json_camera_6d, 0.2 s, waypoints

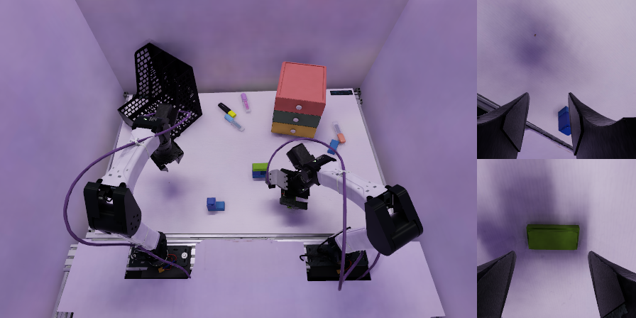R 205 141 975, -31 47 83, 10 -85 52, 82. L -241 18 935, -20 30 93, 74 -58 34, 43. Camera 952, -2 -52 -86
{"right": {"position": [0.205, 0.141, 0.975], "rotation": [-0.944, -0.247, -0.219, 0.102, -0.849, 0.518], "gripper": 0.082}, "left": {"position": [-0.241, 0.018, 0.935], "rotation": [-0.639, -0.761, 0.108, 0.743, -0.576, 0.341], "gripper": 0.043}}

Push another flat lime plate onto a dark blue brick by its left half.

{"right": {"position": [0.202, 0.145, 0.986], "rotation": [-0.944, -0.252, -0.213, 0.112, -0.852, 0.511], "gripper": 0.082}, "left": {"position": [-0.241, 0.018, 0.935], "rotation": [-0.639, -0.761, 0.108, 0.743, -0.576, 0.341], "gripper": 0.044}}
